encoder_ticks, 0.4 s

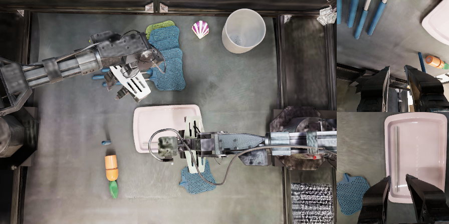R joints 3 3 33 0 34 1, -19 -74 75, -2 35 -94, 100 5 0, 25. L joints 24 28 -12 -8 101 -18, 126 118 121, -31 37 -88, -76 -65 -1, 26. Camera 0 -9 854, 10 -4 -99, 1 -100 4
2085,2082,2419,2049,2432,2064,25,2322,2369,1906,1962,3200,1840,26

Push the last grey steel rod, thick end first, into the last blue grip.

2085,2082,2419,2049,2432,2064,26,2357,2385,1889,1830,3295,1702,27
